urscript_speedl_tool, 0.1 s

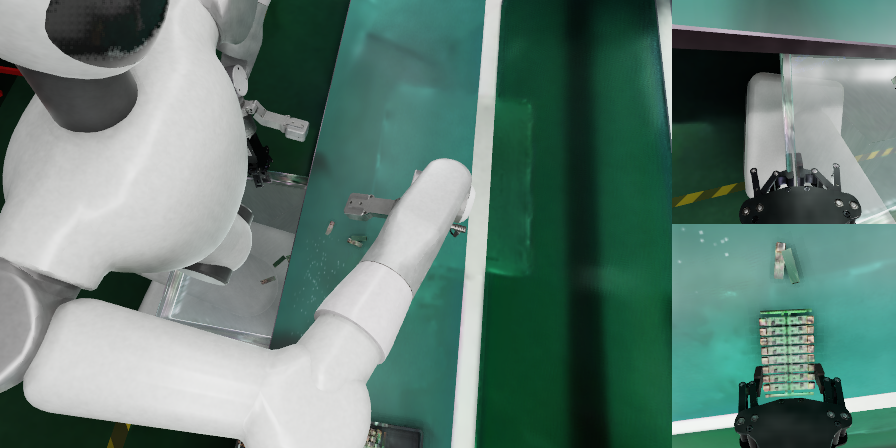R 156 798 241, 3 100 -2, 31 0 95, 64. L -168 907 462, 23 91 -35, -17 -31 -93, 3. Camera 842, 0 94 35, 100 0 0

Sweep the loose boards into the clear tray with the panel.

speedl(in_tool([0.124, -0.025, 0.005, 0.03, 0.03, 0.25]), a=5) # right
rq_move(169) # right
speedl(in_tool([0.000, 0.000, 0.000, 0.00, 0.00, 0.00]), a=5) # left
rq_move(255) # left
